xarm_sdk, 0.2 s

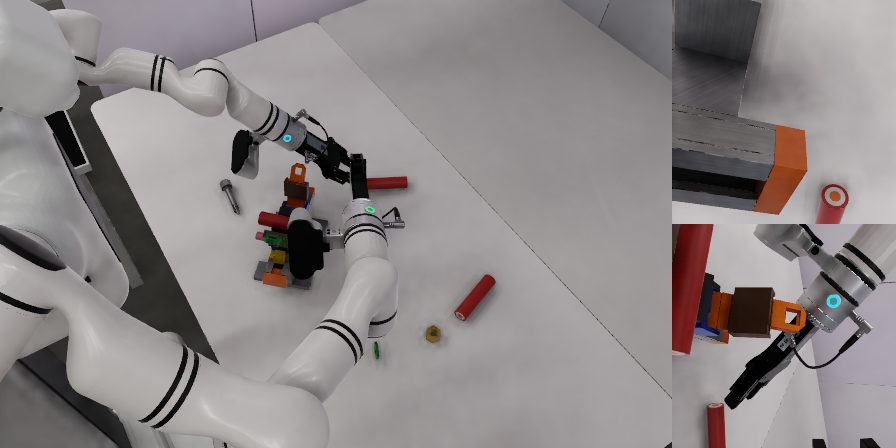R 458 -19 206, 45 82 -36, 17 31 93, 28. L 515 88 57, 63 -33 -70, 46 89 0, 37. Camera 115 -540 935, 29 50 -82, 86 -51 0
right.set_servo_cartesian([458.5, -18.6, 205.7, 110.8, -0.2, 151.3])
right.set_gripper_position(374)
left.set_servo_cartesian([515.4, 88.4, 57.2, -179.7, 45.5, 152.7])
left.set_gripper_position(492)

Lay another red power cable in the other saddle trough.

right.set_servo_cartesian([458.5, -18.5, 205.6, 110.8, -0.3, 151.2])
right.set_gripper_position(367)
left.set_servo_cartesian([525.5, 82.0, 39.1, -179.7, 46.0, 152.2])
left.set_gripper_position(498)
